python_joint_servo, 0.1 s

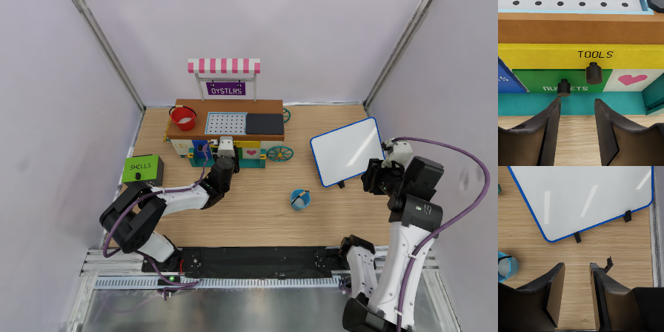R joints -26 40 55 -52 -21 -16, 207 -351 234, 82 -1 -57, 0 -100 1, 31. L joints -41 91 37 34 -36 -13, 369 101 116, 96 -7 -27, -6 -100 3, 36. Camera -116 13 863, 51 2 -86, -1 -100 -2
right.servo_j([-0.452, 0.702, 0.953, -0.913, -0.359, -0.272])
right.gripper.move(0.031)
left.servo_j([-0.720, 1.588, 0.654, 0.602, -0.629, -0.228])
left.gripper.move(0.036)

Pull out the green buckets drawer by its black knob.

left.servo_j([-0.720, 1.605, 0.556, 0.708, -0.645, -0.204])
left.gripper.move(0.037)
